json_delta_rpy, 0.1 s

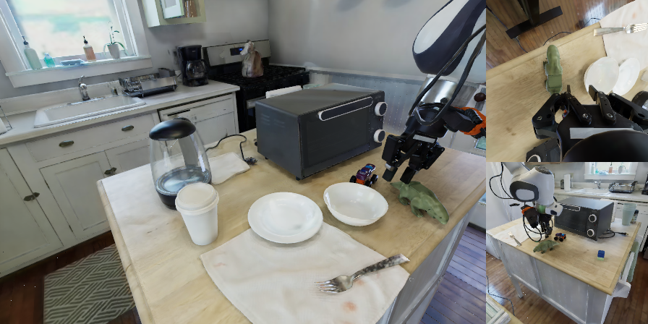R 474 -97 80, 14 28 -95, 42 85 32, 50. Camera 297 468 413, 71 -52 -47, -62 -78 -8

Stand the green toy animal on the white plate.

{"arm": {"position": {"x": -6.4, "y": -8.8, "z": -0.8}, "rotation": {"roll": -3.4, "pitch": 1.7, "yaw": -0.1}, "grip": 0.81}}
